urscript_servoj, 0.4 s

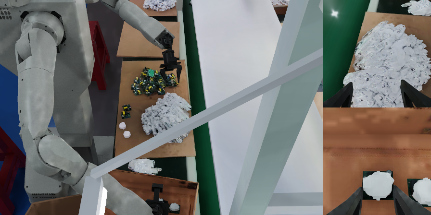R joints -38 -74 78 64 -40 31 61, 442 -544 34, 9 70 -71, 99 -13 0, 39. L joints 38 53 -63 -103 34 20 38, 514 70 163, 13 -78 -61, -99 -16 0, 62. Camera 454 -1288 1386, 0 69 -72, 100 0 0
servoj([-0.6546, -1.3003, 1.3695, 1.1192, -0.7049, 0.5484, 1.0653]) # right
rq_move(144) # right
servoj([0.6573, 0.9278, -1.1045, -1.7952, 0.6013, 0.3573, 0.6604]) # left
rq_move(80) # left

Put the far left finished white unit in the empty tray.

servoj([-0.6495, -1.2828, 1.3731, 1.0967, -0.6988, 0.5616, 1.0609]) # right
rq_move(156) # right
servoj([0.6500, 0.9514, -1.0990, -1.7994, 0.6087, 0.3462, 0.6628]) # left
rq_move(78) # left
